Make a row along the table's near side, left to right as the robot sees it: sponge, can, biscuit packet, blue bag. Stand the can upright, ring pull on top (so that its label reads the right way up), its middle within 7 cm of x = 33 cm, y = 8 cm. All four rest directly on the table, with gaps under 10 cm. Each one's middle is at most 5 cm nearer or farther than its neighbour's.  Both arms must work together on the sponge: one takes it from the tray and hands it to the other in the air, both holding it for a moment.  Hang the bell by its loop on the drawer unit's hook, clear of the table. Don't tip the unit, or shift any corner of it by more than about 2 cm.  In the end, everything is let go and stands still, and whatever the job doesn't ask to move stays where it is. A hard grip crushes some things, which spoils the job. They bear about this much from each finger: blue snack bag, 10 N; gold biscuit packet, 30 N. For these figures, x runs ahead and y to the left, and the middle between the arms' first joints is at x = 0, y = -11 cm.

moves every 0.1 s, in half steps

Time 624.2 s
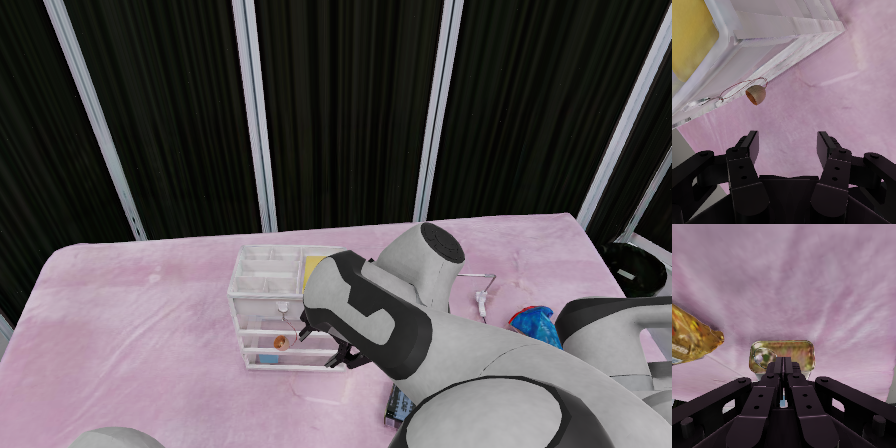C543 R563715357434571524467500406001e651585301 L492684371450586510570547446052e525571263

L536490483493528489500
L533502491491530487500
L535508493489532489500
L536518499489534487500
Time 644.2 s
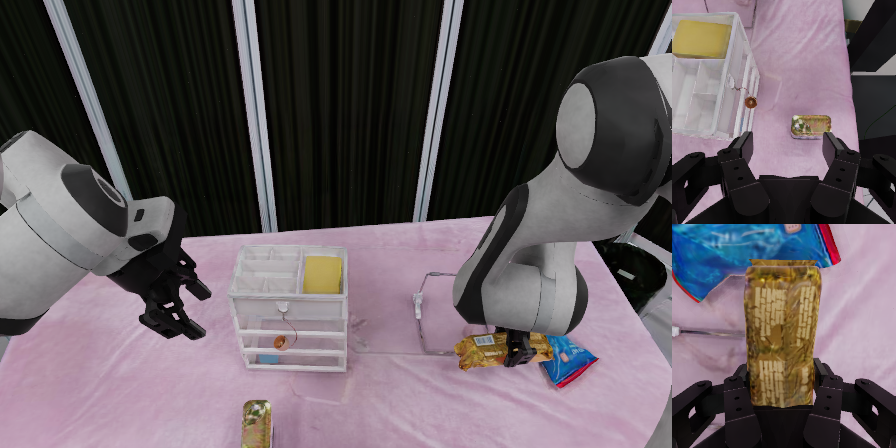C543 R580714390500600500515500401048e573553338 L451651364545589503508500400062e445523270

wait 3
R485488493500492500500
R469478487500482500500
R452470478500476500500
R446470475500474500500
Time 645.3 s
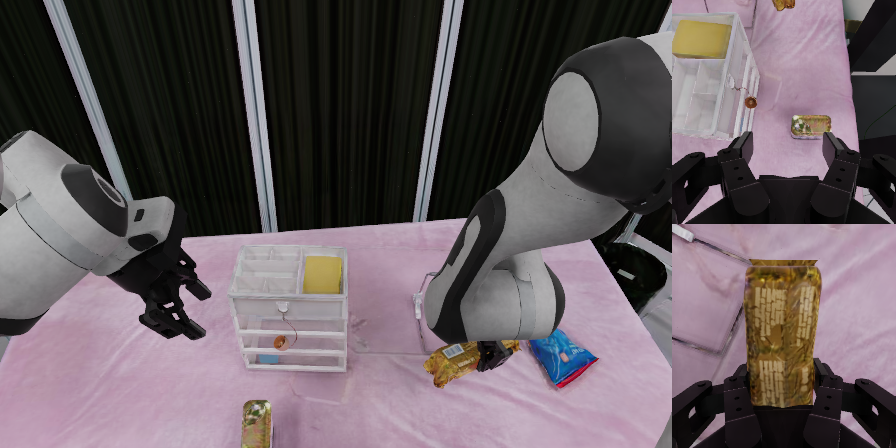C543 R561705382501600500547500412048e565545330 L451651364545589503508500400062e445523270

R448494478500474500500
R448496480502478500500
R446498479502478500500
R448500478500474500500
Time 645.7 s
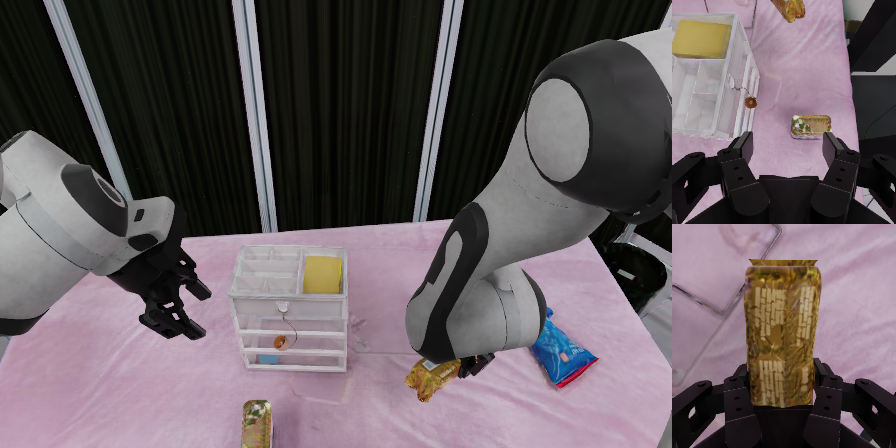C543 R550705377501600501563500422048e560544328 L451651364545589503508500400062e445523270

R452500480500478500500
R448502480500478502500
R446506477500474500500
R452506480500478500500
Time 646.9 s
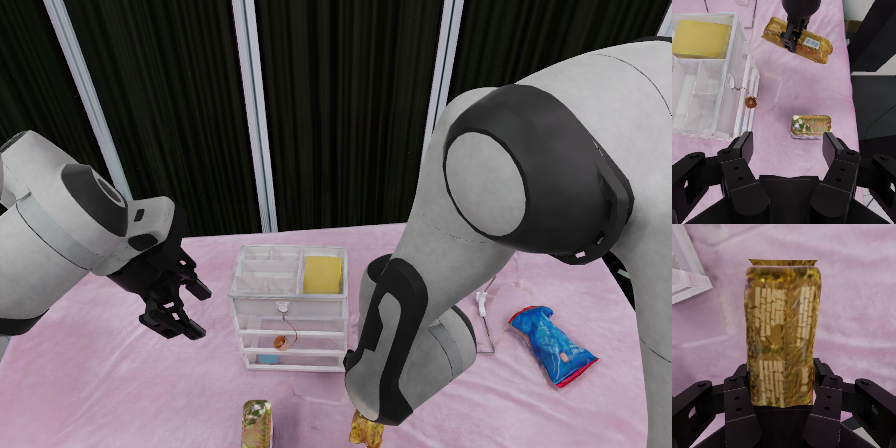C543 R517710363500600500594500467048e544548325 L451651364545589503508500400062e445523270

R449520484500478500500
R447522482502478500500
R449524484502474500500
R455524484500478500500
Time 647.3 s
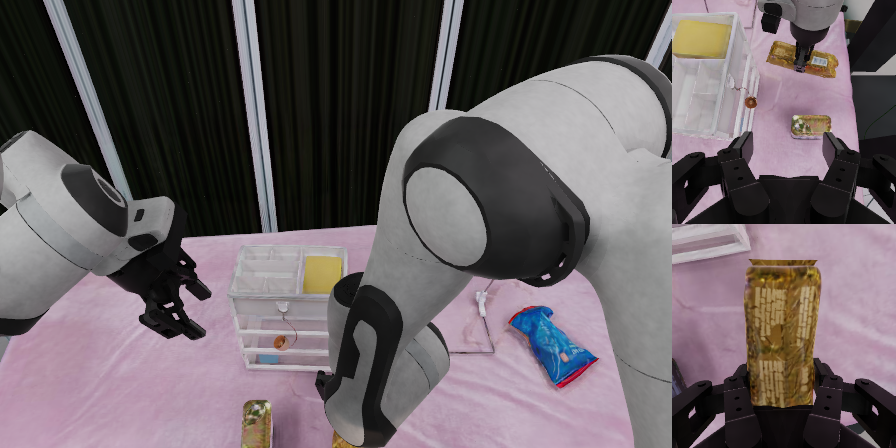C543 R506714358500600501599500484048e537552324 L451651364545589503508500400062e445523270

R453530484500478500500
R457532488500476500500
R463528489500484500500
R471528492500488500500
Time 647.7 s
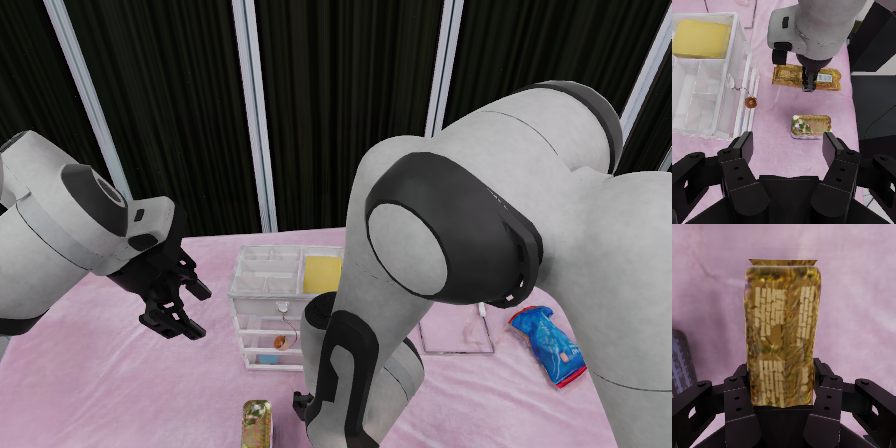C543 R498720354501600500600499499048e530558324 L451651364545589503508500400062e445523270

R480524496500488500500
R480528496500490500500
R484522499500494502500
R490516501
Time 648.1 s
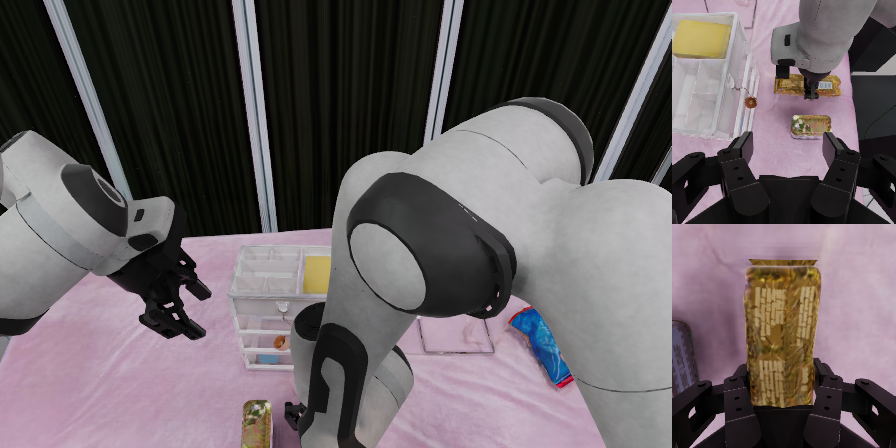C543 R495724353500600500600500505048e527562325 L451651364545589503508500400062e445523270

R496514502500496500500
R492518499
R490518499500496500500
R494512499
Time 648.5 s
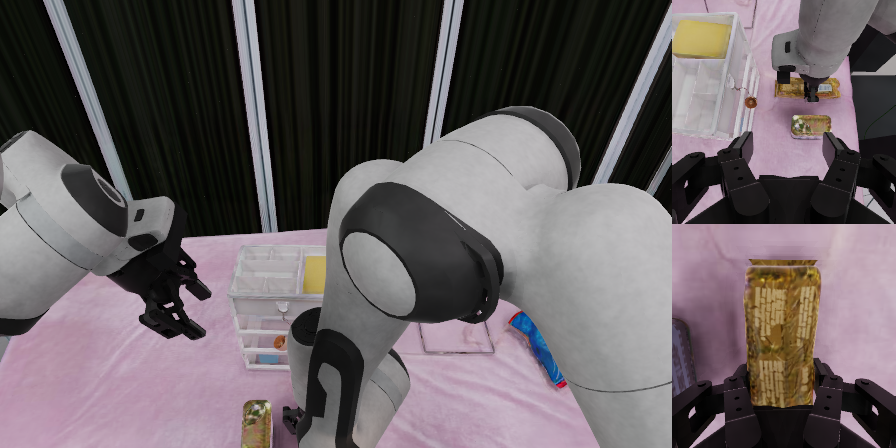C543 R493727353501600500600499507048e526564325 L451651364545589503508500400062e445523270

R498512502
R500514502
R498514502
R498508502
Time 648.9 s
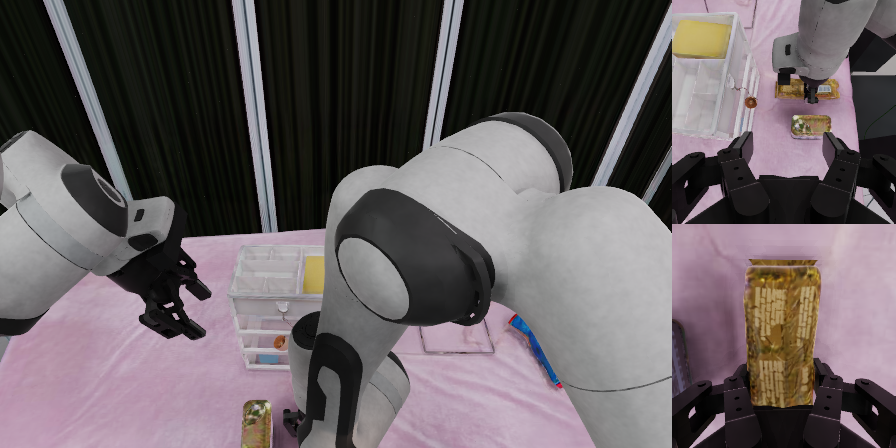C543 R494729353501600500600499507048e525566326 L451651364545589503508500400062e445523270

R498502502
hold
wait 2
R500502502500500500530
R500502502500500500530
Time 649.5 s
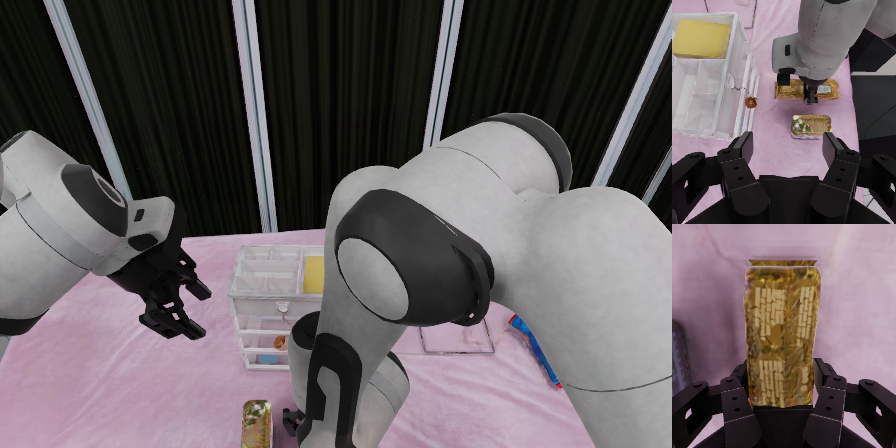C543 R493729353501600500600499507056e525566326 L451651364545589503508500400062e445523270

R500502500500500500526
R500502500500500500517
R500502500500500500508
hold
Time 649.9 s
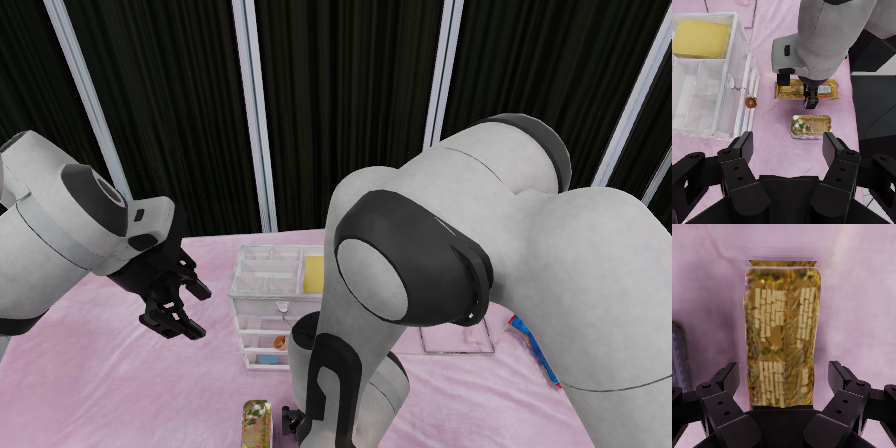C543 R493729353501600500600499507078e525566326 L451651364545589503508500400062e445523270

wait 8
R500484500
R500468500
R512446503
R522440506
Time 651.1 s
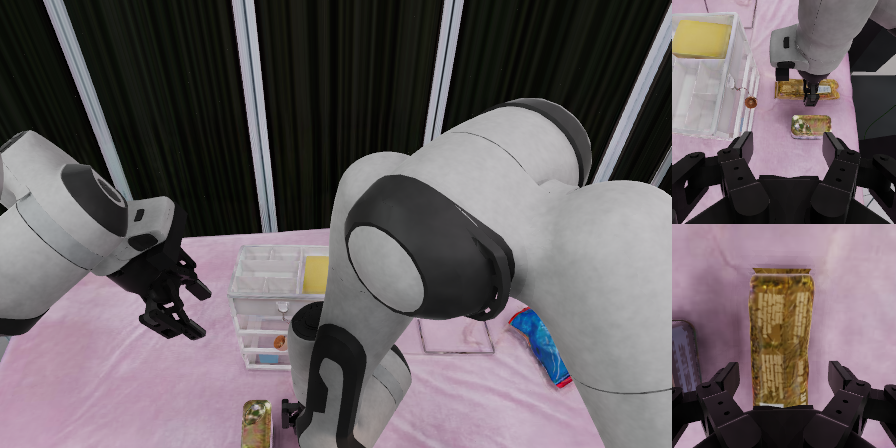C543 R494722354501600501600499507078e528560324 L451651364545589503508500400062e445523270

R541436515498496500507
R554436521498494500507
R560446525500494500500
R558458523500494502500
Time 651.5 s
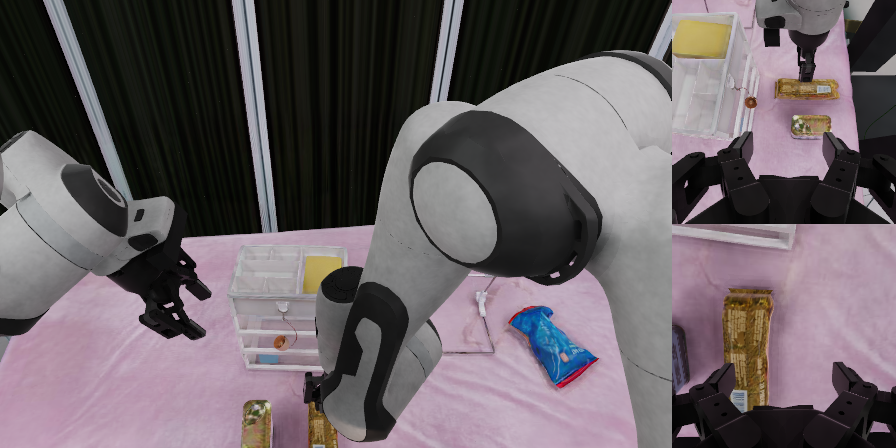C543 R505710360500600501599499511085e539550323 L451651364545589503508500400062e445523270

R554468521498494502500
R535478513
R539478517500496500500
R543480518500494498500
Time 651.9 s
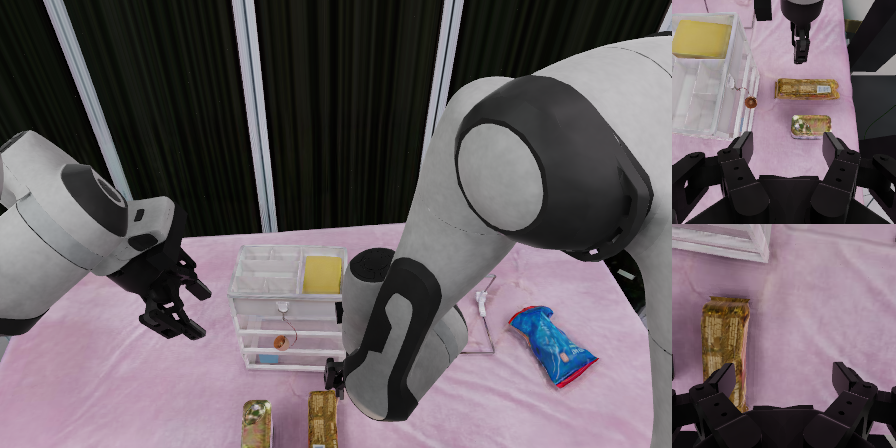C543 R514706364500600501599500515085e547546324 L451651364545589503508500400062e445523270

R564474527500494500500
R548478522
R541486515498496500500
R545488516498494498500
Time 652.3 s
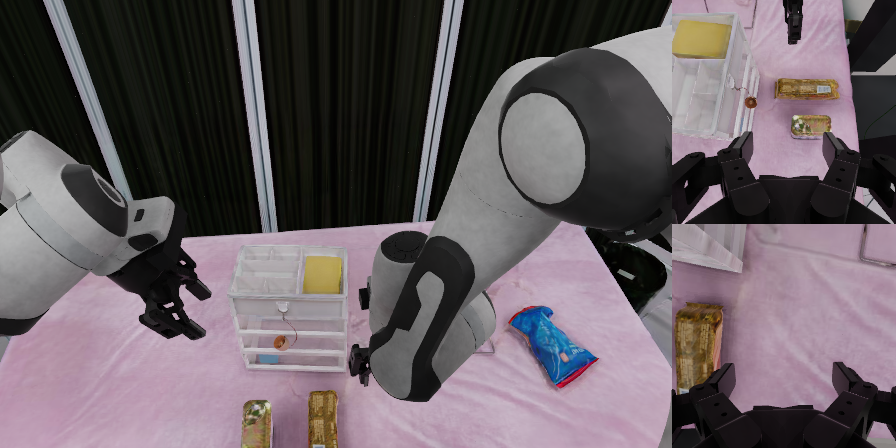C543 R524702369500600501598500518085e555543325 L451651364545589503508500400062e445523270

R566482532500494500500
R550484524
R541490513498496500500
R543490518498494500500
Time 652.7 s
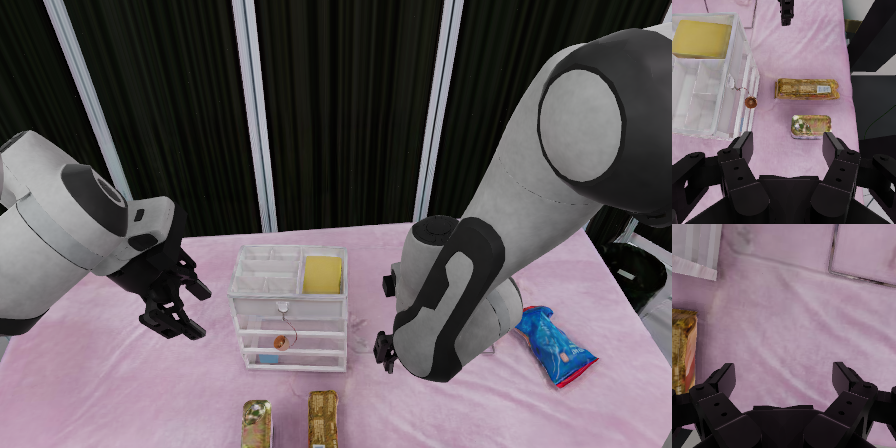C543 R535700374500600501598500521085e562542325 L451651364545589503508500400062e445523270

R566486532500494500500
R552490524
R541496517500496500500
R542494522498494500500
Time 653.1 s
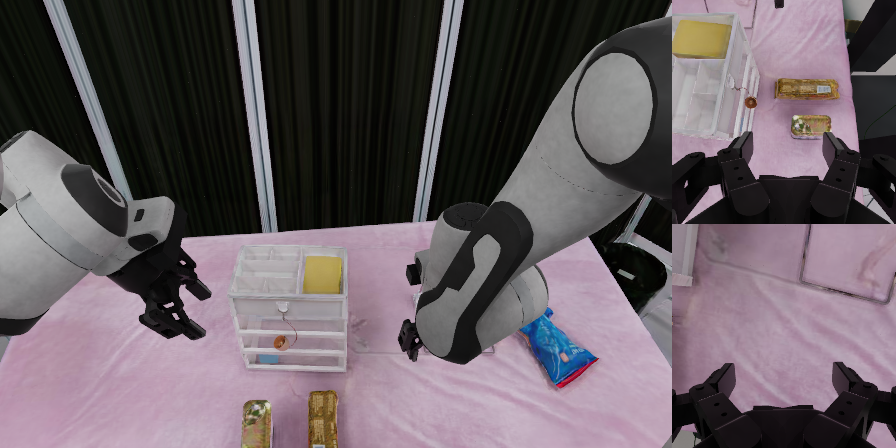C543 R545698379500600501597500524085e569541326 L451651364545589503508500400062e445523270

R569494534498494500500
R552496524
R539500519500496500500
R540502521500494500500
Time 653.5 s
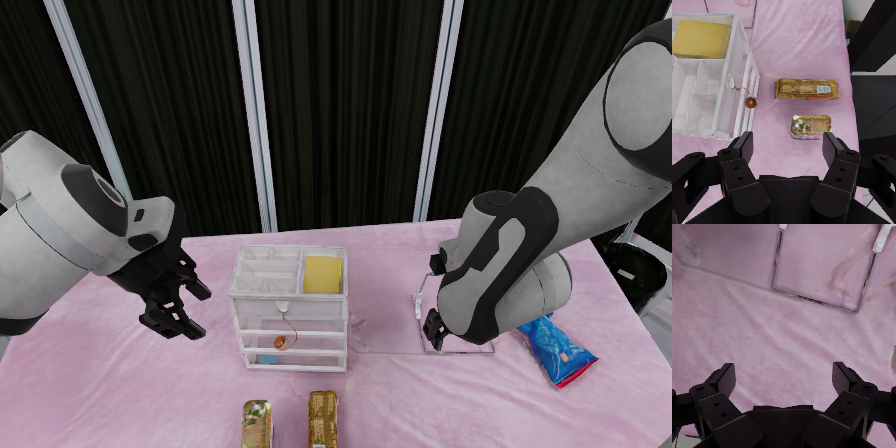C543 R556698385500600501596500528085e575541327 L451651364545589503508500400062e445523270

R567500534500494500500
R552502522
R539504519498496500500
R542504524498494500500
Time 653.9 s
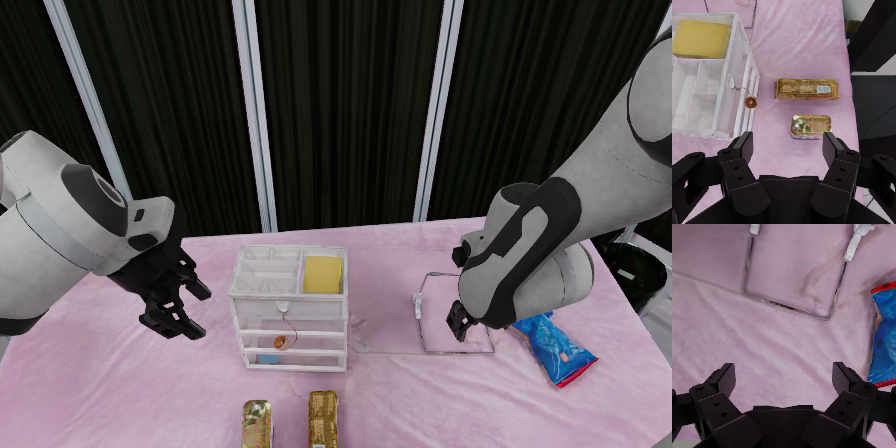C543 R567698390500600501595500531085e581543328 L451651364545589503508500400062e445523270

R567504534500494500500
R552506522
R537510519500496500500
R540510525500494500500
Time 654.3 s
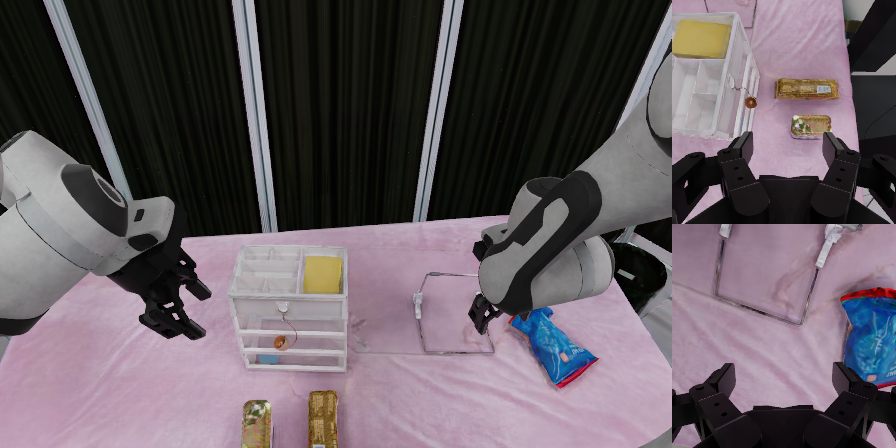C543 R578700396500600501594500534085e586546330 L451651364545589503508500400062e445523270

R567512534500494500500
R552510520
R536514521498496500500
R538518525498494500500
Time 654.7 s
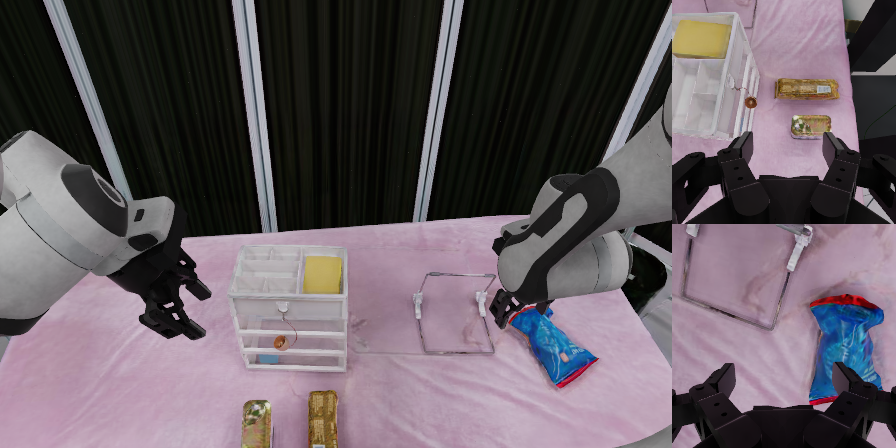C543 R588703401500600501593500537085e592549333 L451651364545589503508500400062e445523270

R563524533500494500500
R550518520
R535518517500496500500
R528516520
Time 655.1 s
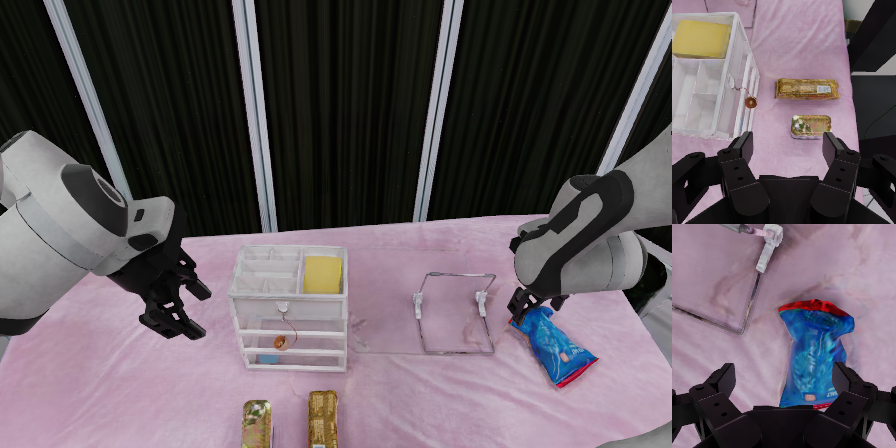C543 R598707406500600501592500540085e598555336 L451651364545589503508500400062e445523270

R540522521498496500500
R539520515
R523514512
R515510509500498498500
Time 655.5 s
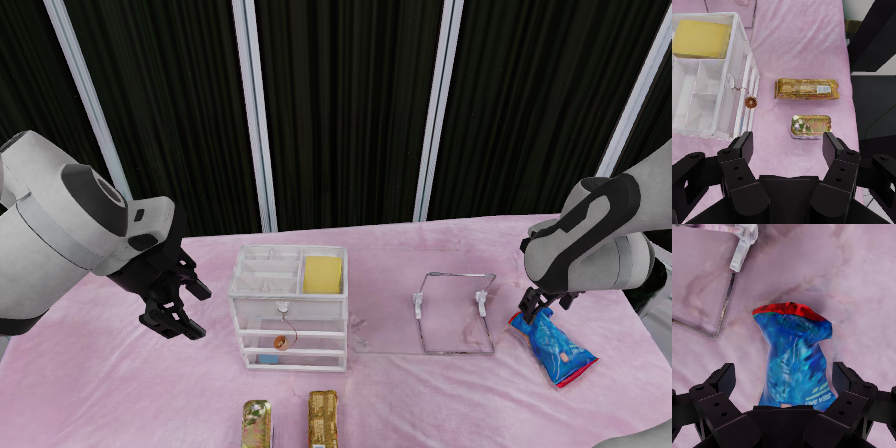C543 R605711409500600501591500541085e601559338 L451651364545589503508500400062e445523270

R515510507
R516508505
R511506507500498500500
R512506505
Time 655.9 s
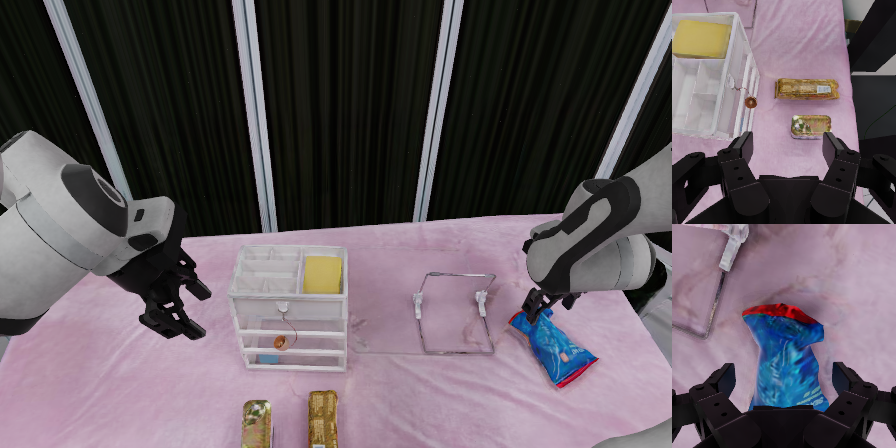C543 R607713410500600501591500542085e602561339 L451651364545589503508500400062e445523270

R514508505
R512506505
R506502502
hold
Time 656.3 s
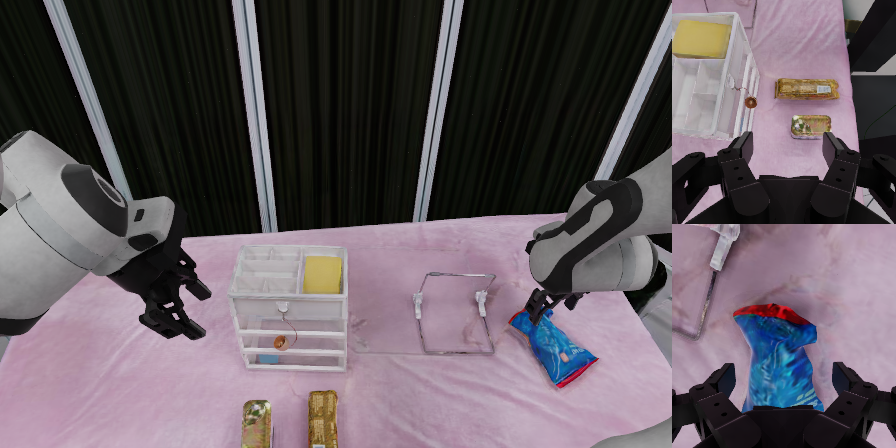C543 R609714411500600501590500543085e603563340 L451651364545589503508500400062e445523270

hold
hold
R500514498
R498530498
R496552500
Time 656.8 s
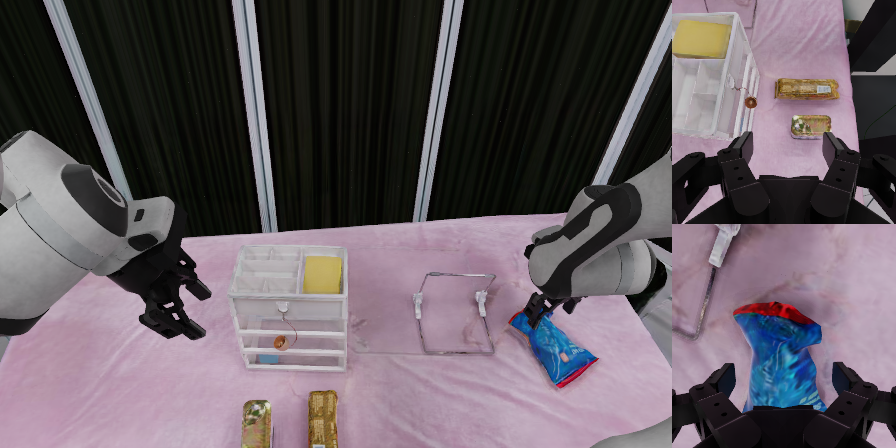C543 R608718410500600500590500543085e604565341 L451651364545589503508500400062e445523270

R496560502
R498554502
R500546504
R504532504
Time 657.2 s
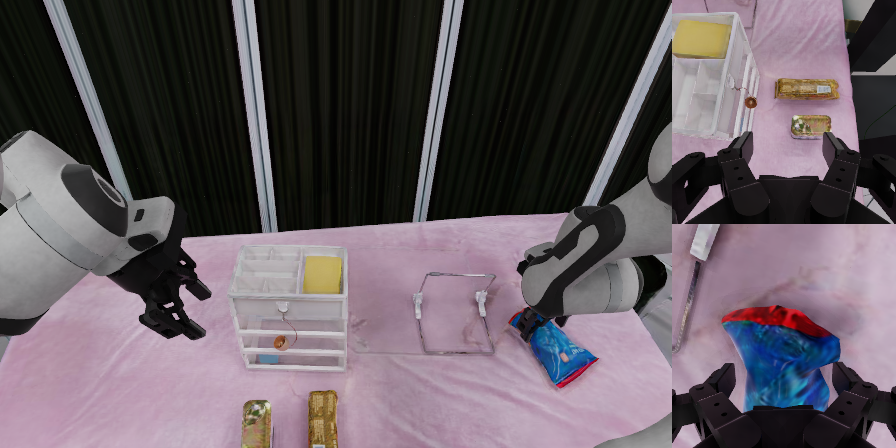C543 R607728410500600500590500543085e604573345 L451651364545589503508500400062e445523270

R504526502
R502512502
R502504502
R500500502500502500480
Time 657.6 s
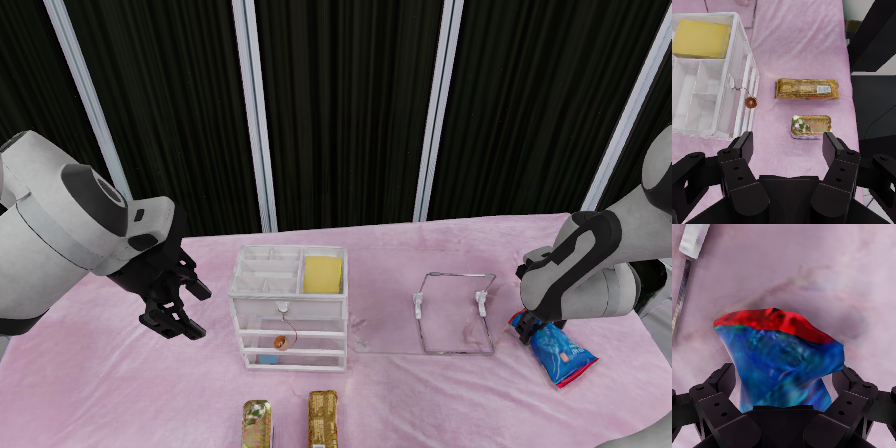C543 R608731410500600500591500542083e604576346 L451651364545589503508500400062e445523270

R500500500500502500480
R500500500500500500484
R500500500500500500494
hold
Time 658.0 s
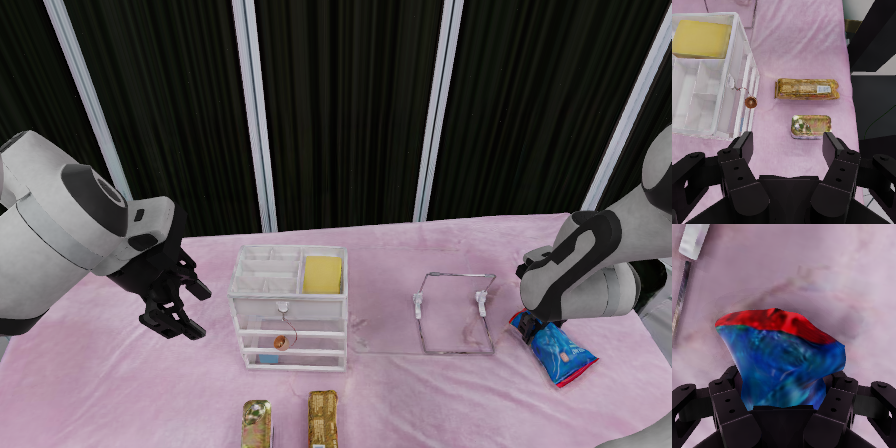C543 R608731410500600500591500542065e604575346 L451651364545589503508500400062e445523270

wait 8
R500488500
R500474500
R500450500
R500434500
R498434498
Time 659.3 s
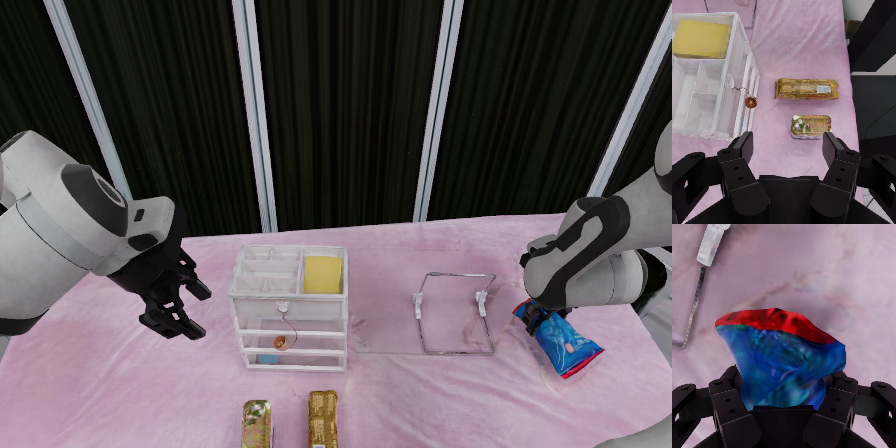C543 R608721411500600500591500542065e603569343 L451651364545589503508500400062e445523270

R498444498
R498470498
R498490500
hold
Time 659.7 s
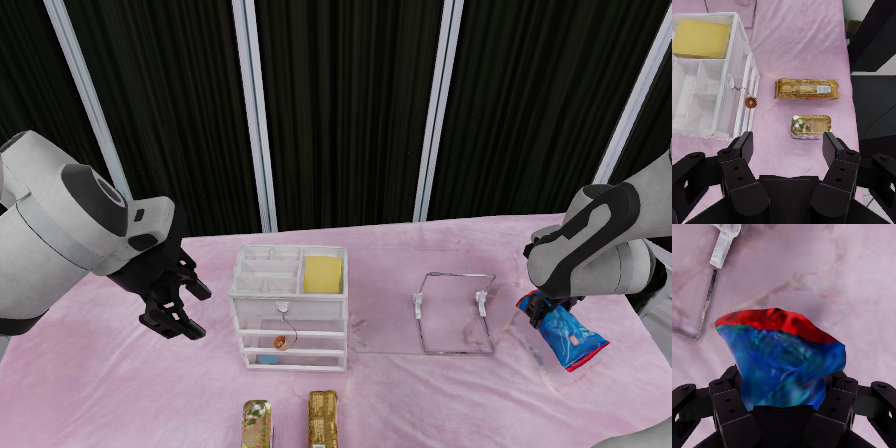C543 R608716410500600500591500542065e603564340 L451651364545589503508500400062e445523270

hold
R500496504
R500496502
hold
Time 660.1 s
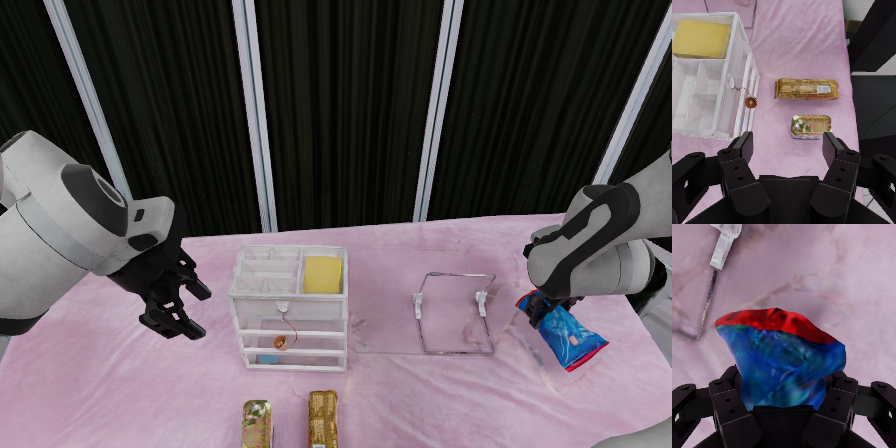C543 R608716410500600500591500542065e603564340 L451651364545589503508500400062e445523270

hold
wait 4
R477498486500504500500
R454496472500508500500
R437492463500510498500
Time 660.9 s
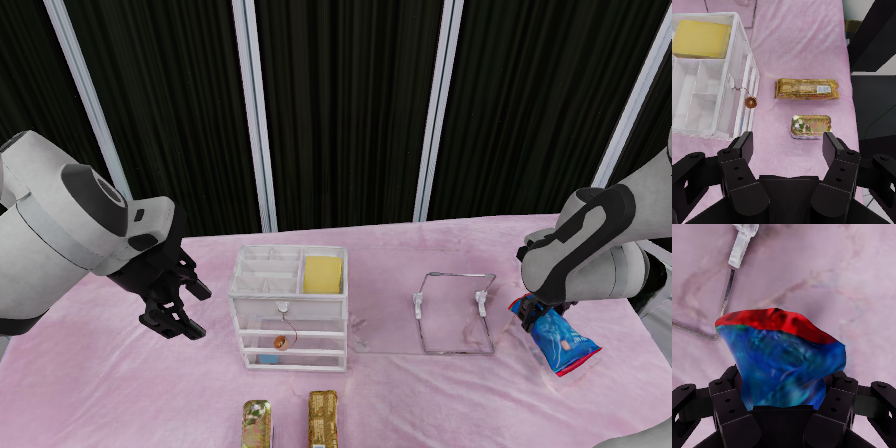C543 R601715406499600500592501539065e601562340 L451651364545589503508500400062e445523270

R441490463502510498500
R458492470502508498500
R458494468500508500500
R453494468500510498500
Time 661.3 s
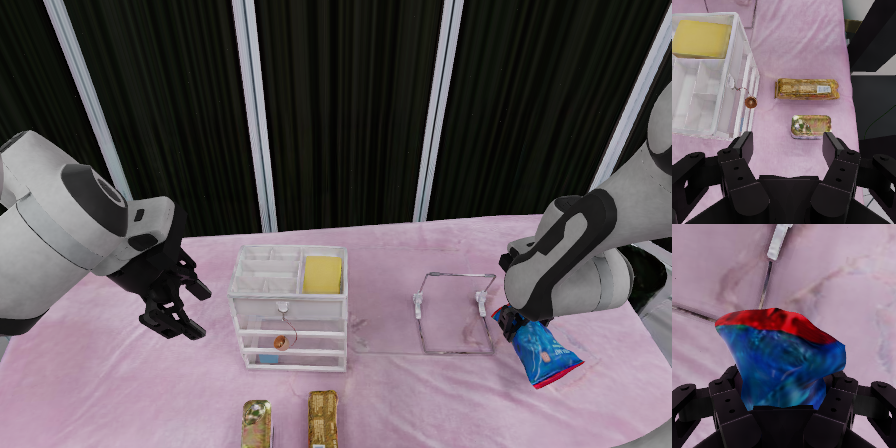C543 R591714399499600500595500533065e594557339 L451651364545589503508500400062e445523270

R439490465500512498500
R460492475502508498500
R466494475502508500500
R462496471502510500500
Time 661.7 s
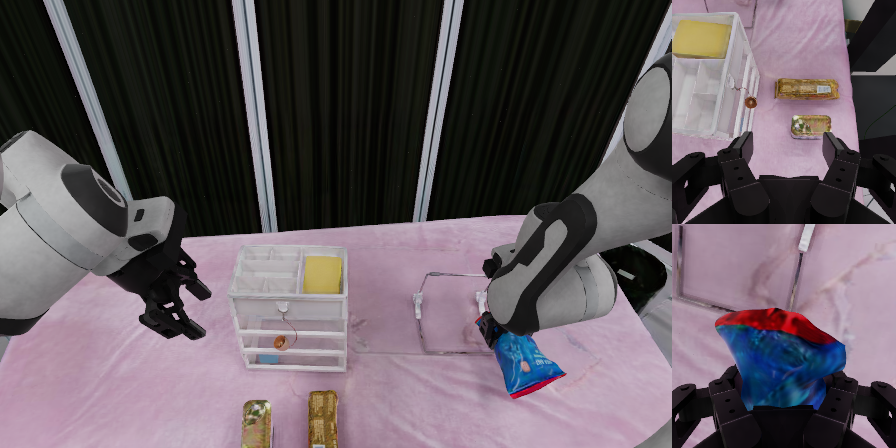C543 R581712393500600501597500526065e587554338 L451651364545589503508500400062e445523270

R439494461500510500500
R454492476500508498500
R466494479500508498500
R462498471500510498500
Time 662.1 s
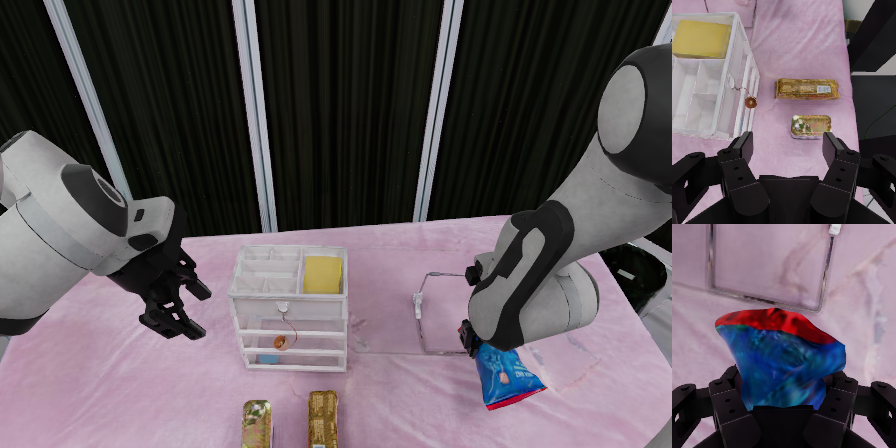C543 R571711387500600500598500520065e580551336 L451651364545589503508500400062e445523270

R439498461502510500500
R456496476502508500500
R466498479500508500500
R464504473500510498500
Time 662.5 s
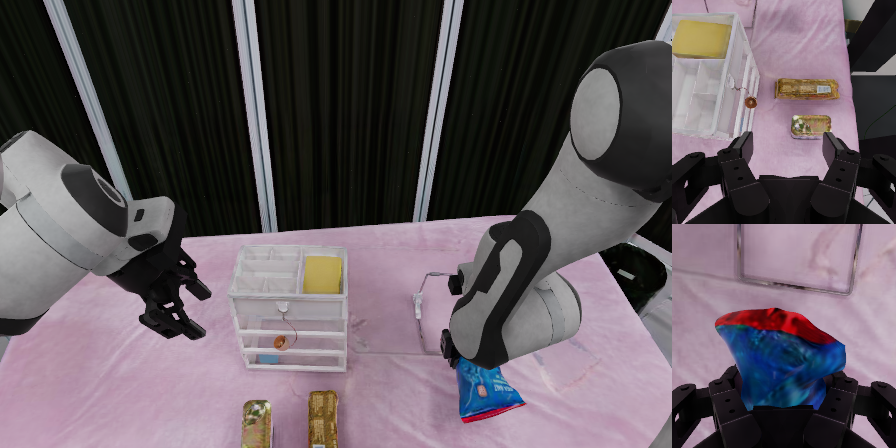C543 R561711380500600500599500514065e573550335 L451651364545589503508500400062e445523270

R437504461500510498500
R452500474502508498500
R467506481502508500500
R468514477502510500500
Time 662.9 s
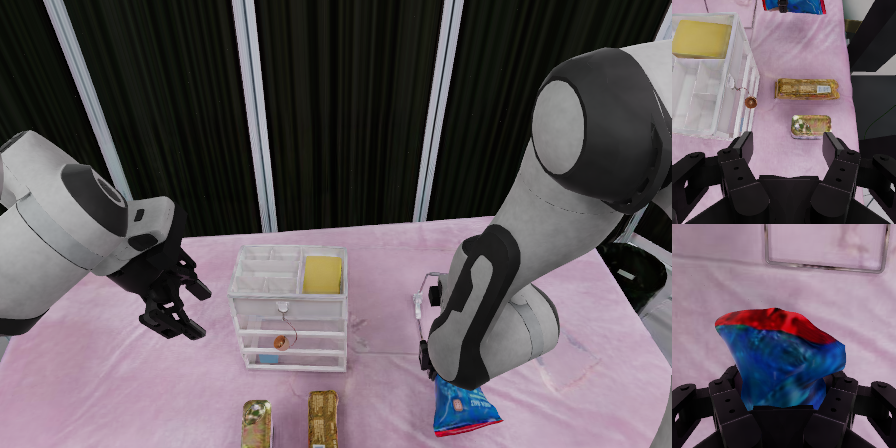C543 R551712374500600500600500507065e564549334 L451651364545589503508500400062e445523270

R441520463500510500500
R454514476500508498500
R469518485502508498500
R471530484502510500500
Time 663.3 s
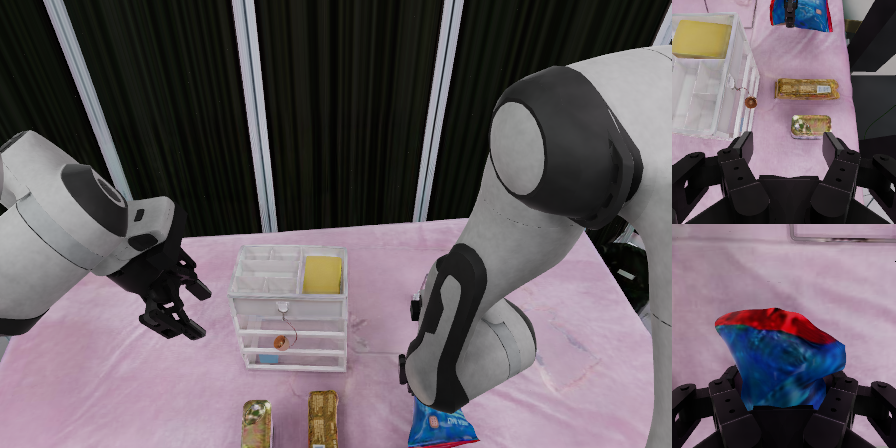C543 R542715368500600500600500501065e556552334 L451651364545589503508500400062e445523270

R454538472502510500500
R454540476502508500500
R473534490502506498500
R486534495500506500500
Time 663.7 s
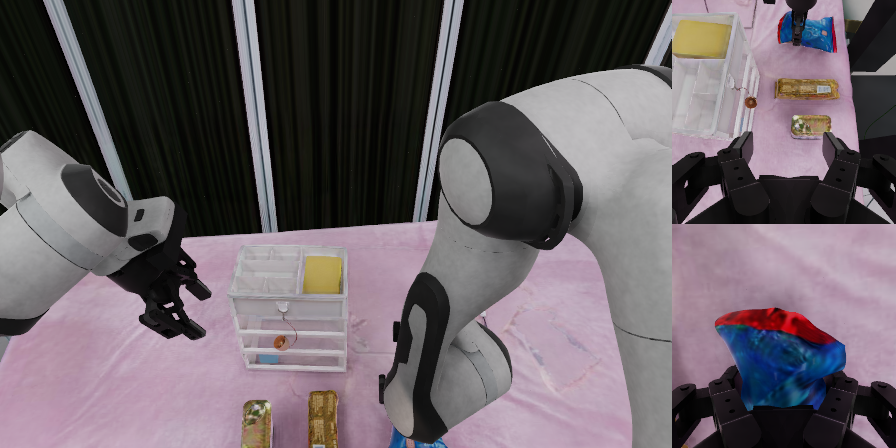C543 R534723363500600500600500496065e547558336 L451651364545589503508500400062e445523270

R490524499
R490520499
R492518499502502500500
R492522499
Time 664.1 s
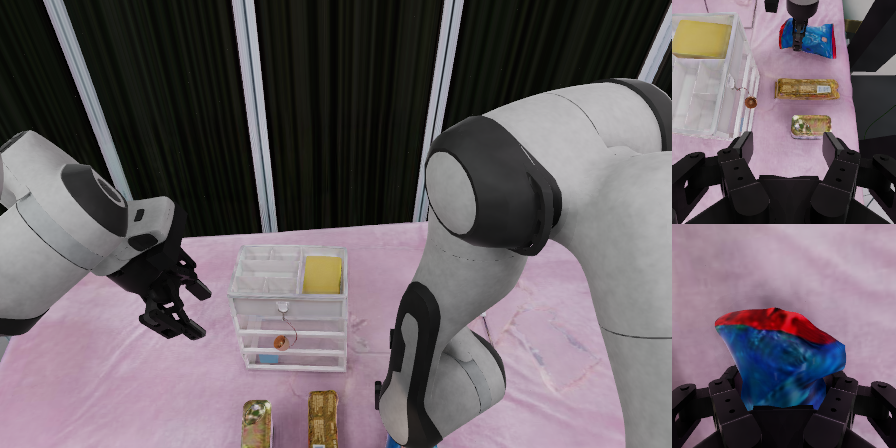C543 R532727362500600500600500494065e545562338 L451651364545589503508500400062e445523270

R494518501502502498500
R498514504
R500514504
R500516502
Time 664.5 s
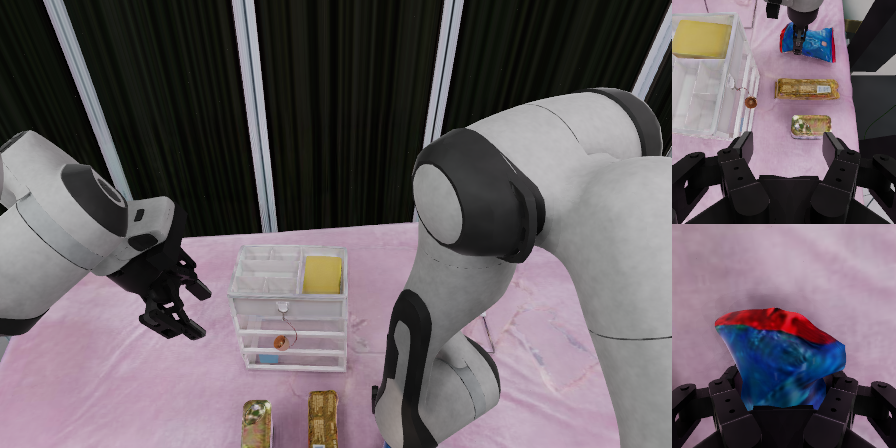C543 R532730361500600500600500494065e543565339 L451651364545589503508500400062e445523270

R502516504
R501508506
R501502506
R500502504
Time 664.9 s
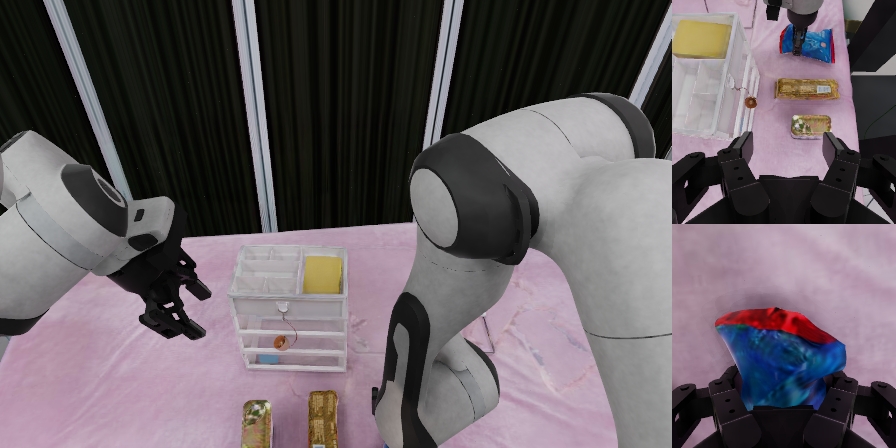C543 R532731362500600500600500494065e543566339 L451651364545589503508500400062e445523270

hold
hold
hold
hold
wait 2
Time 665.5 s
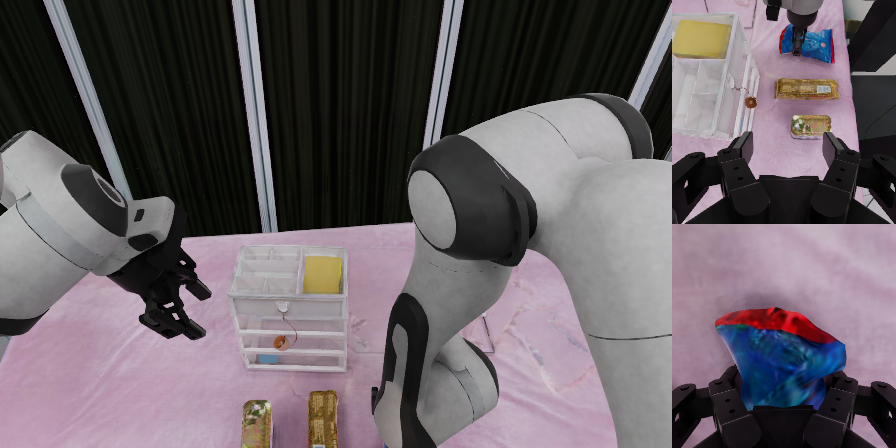C543 R532731362500600501600500494065e542567339 L451651364545589503508500400062e445523270

hold
R502500500500502500520
R502500500500502500520
R500500500500500500516
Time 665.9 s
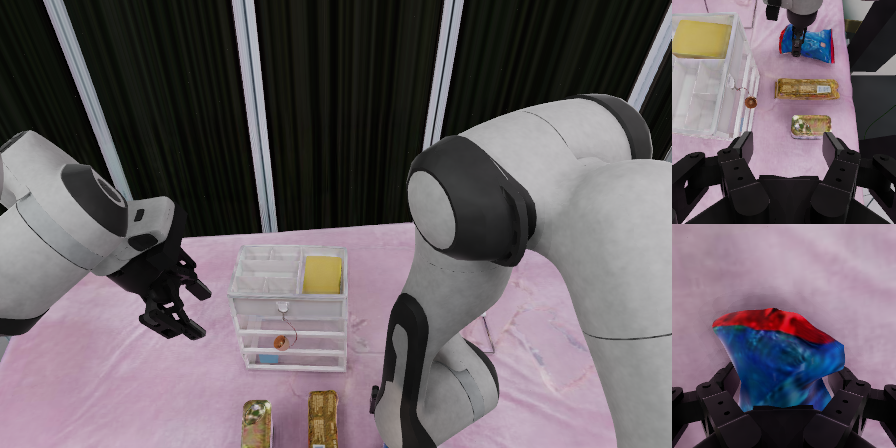C543 R532731362501600501600499493081e542567339 L451651364545589503508500400062e445523270

R498500500500500500507
hold
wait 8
R500484500
R500470500
